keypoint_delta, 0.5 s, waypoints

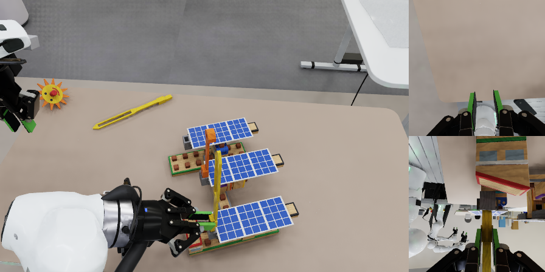R 3 593 263, 84 50 22, -25 0 97, 19. L -378 475 421, 0 100 0, 100 0 -7, 31. Camera 738, 0 77 64, 100 0 0

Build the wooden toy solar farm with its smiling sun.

R501513501494499519504499482 L500500500505500500496500500
